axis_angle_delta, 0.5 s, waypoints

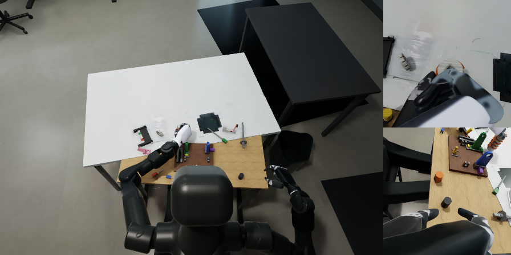R 296 -346 196, 24 70 -67, 96 -5 28, 28, tips -22 105 164, -24 154 181, -27 98 112, -47 103 114, -64 103 107. L 620 83 109, 65 28 -71, 39 -92 -1, 45, tips 48 103 159, 50 171 163, 42 111 103, 62 113 95, 77 117 89. Camera -90 27 1272, 52 -1 -85, -1 -100 0

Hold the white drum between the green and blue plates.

right position: 0.0 0.0 0.0; rotation: 0.09 0.55 0.83 0.5; gripper: 3.3; thumb: 0.0 0.1 0.0; index: 0.0 0.0 0.0; middle: 0.0 0.0 0.0
left position: 0.2 0.0 2.2; rotation: 0.37 -0.24 0.90 0.8; gripper: 0.0; index: 0.0 0.0 0.0
